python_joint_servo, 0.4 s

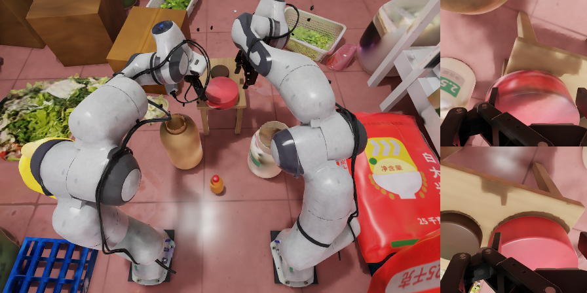R joints 27 23 -18 -80 23 98 -105, 628 -76 342, -10 26 -96, -94 -35 0, 88. L joints -22 2 6 -111 -15 122 60, 572 86 336, 9 -26 -96, 94 34 0, 88. Camera -83 -12 1107, 46 2 -89, 1 -100 -2
right.servo_j([0.474, 0.404, -0.308, -1.394, 0.403, 1.707, -1.829])
right.gripper.move(0.088)
left.servo_j([-0.383, 0.030, 0.101, -1.940, -0.269, 2.130, 1.046])
left.gripper.move(0.088)

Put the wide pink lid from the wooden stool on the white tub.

right.servo_j([0.483, 0.407, -0.306, -1.433, 0.406, 1.749, -1.834])
left.servo_j([-0.383, 0.037, 0.098, -1.972, -0.279, 2.166, 1.054])
